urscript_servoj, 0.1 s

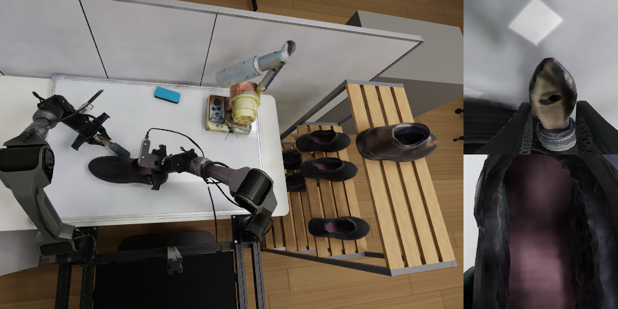R joints 52 109 -62 37 21 -62, 235 69 95, 11 52 -84, 99 -17 2, 75. L joints 4 122 -80 -28 66 -27, 362 234 62, -18 -45 -87, 72 -67 20, 25. Camera 2 7 1057, 27 -25 -93, -9 -97 24
servoj([0.9094, 1.9015, -1.0874, 0.6495, 0.3733, -1.0739]) # right
rq_move(63) # right
servoj([0.0738, 2.1378, -1.3933, -0.4872, 1.1574, -0.4632]) # left
rq_move(191) # left

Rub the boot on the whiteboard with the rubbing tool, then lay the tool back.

servoj([0.9040, 1.9025, -1.0838, 0.6380, 0.3710, -1.0673]) # right
rq_move(167) # right
servoj([0.1752, 2.1036, -1.3486, -0.4983, 1.1375, -0.4455]) # left
rq_move(255) # left
